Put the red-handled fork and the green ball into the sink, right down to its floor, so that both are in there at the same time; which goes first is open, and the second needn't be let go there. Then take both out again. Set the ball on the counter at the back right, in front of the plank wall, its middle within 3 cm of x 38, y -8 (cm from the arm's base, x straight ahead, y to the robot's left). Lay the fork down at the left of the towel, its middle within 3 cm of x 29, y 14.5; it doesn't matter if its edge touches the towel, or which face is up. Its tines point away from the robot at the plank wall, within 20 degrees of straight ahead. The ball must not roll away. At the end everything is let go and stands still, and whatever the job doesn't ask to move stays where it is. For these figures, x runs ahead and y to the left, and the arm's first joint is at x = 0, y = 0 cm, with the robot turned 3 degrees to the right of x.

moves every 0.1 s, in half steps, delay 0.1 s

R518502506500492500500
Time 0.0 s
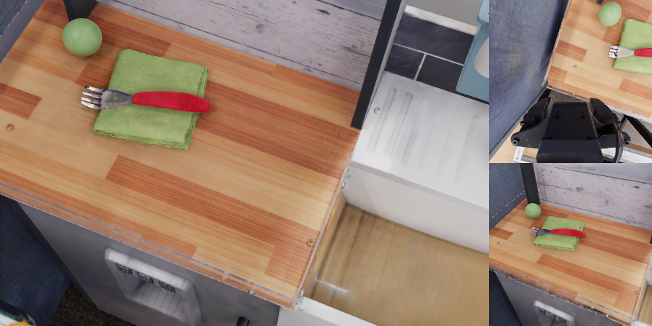C563 R436614329500600503400500502052

R532506507498482500500
R561510518498460500500
R584514526496438498500
R590514526496434498500
R582518524494432497500
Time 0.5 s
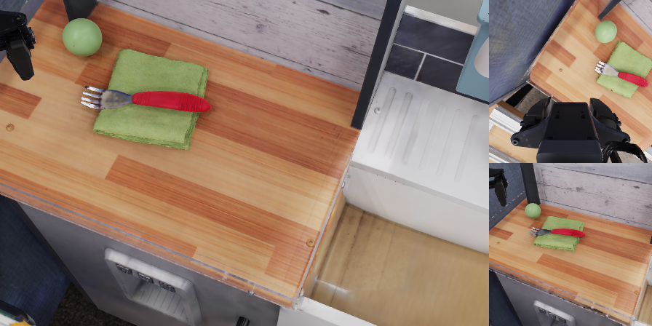C563 R449615333500600503406501466052

R574520521494430499500
R574520521496428500500
R574526521496430500500
R576530523494428499500
R578546523494432499500
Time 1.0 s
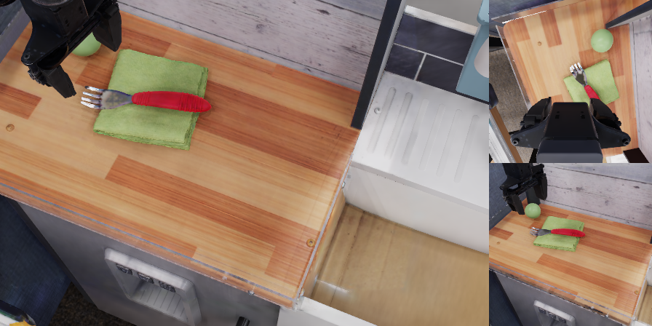C563 R467619340500600500449500414052

R578560521496432500500
R555576511496454500500
R530582505496476502500
R508566499494488501500
R498550496494494499500
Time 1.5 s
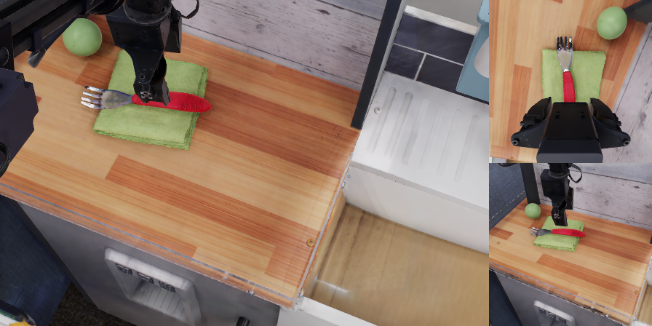C563 R480632346501600501487501401052

R497530494
R497516494
R496510496
R496508496
R496508496
R496508496
R496508496
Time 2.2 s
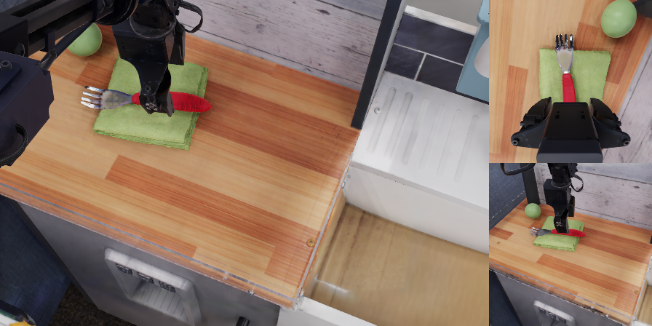C563 R480636345500600500488500401051

R496504498
hold
hold
hold
R504516498500500500482
R508532497500500500482
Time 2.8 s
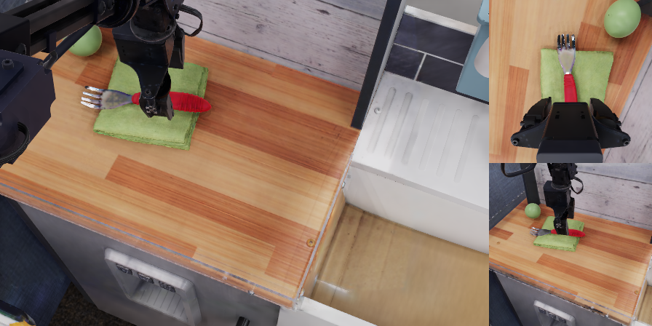C563 R480637345500600500488500401048

R507534495498500502490
R502526496
R504514498500502500477
R502506498500500500477
R500500498500500500488
